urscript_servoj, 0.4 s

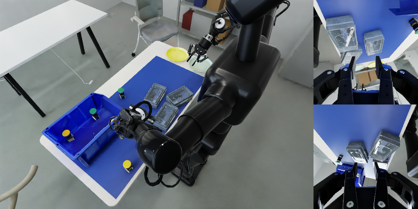R joints 88 -79 -24 108 47 6 -36, 299 -231 217, 23 61 -76, -97 7 -24, 39. L joints -84 81 22 -110 -50 -4 37, 292 239 218, 25 -61 -76, 97 10 24, 39. Camera -49 608 957, 35 -48 -80, -81 -59 0
servoj([1.5365, -1.3764, -0.4161, 1.8862, 0.8123, 0.1128, -0.6280]) # right
rq_move(141) # right
servoj([-1.4691, 1.4134, 0.3911, -1.9144, -0.8661, -0.0742, 0.6513]) # left
rq_move(141) # left

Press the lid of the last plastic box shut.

halt
